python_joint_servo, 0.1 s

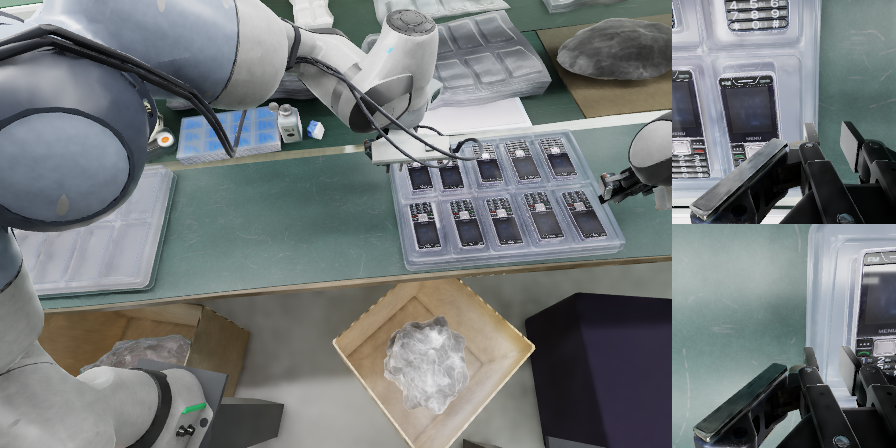R joints -13 17 7 -133 -1 155 -18, 541 -440 60, 9 2 -100, -22 98 0, 24. L joints -22 33 -14 -101 14 135 -56, 558 18 82, 5 1 -100, -21 98 0, 25. Camera 74 13 705, 45 16 -88, 17 -98 -9
right.servo_j([-0.224, 0.289, 0.121, -2.327, -0.014, 2.708, -0.320])
right.gripper.move(0.024)
left.servo_j([-0.380, 0.575, -0.247, -1.767, 0.251, 2.363, -0.970])
left.gripper.move(0.025)

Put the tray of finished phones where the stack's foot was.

right.servo_j([-0.222, 0.289, 0.119, -2.328, -0.014, 2.709, -0.318])
left.servo_j([-0.411, 0.606, -0.227, -1.738, 0.285, 2.377, -1.015])
left.gripper.move(0.024)
